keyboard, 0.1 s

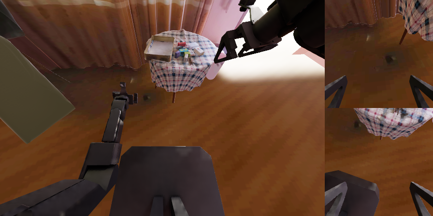R 228 178 303, -15 91 40, 94 0 34, 99. L -237 500 398, -8 51 86, 99 14 1, 99. Base. Camera 418, 0 87 50, 100 0 0

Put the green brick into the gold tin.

B 5 1 0.0
